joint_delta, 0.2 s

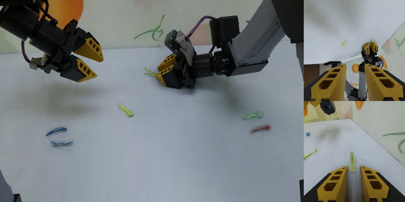R joints 8 130 62 25 -57 -38, 430 -29 11, 27 89 -38, 95 -30 -2, 23. L joints 2 117 86 -65 46 -61, 362 123 103, -6 -73 -68, 92 -30 24, 35. Camera -113 36 530, 65 -5 -76, -7 -100 0

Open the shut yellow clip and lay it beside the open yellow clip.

R502455468482513502499 L500500500500500500501
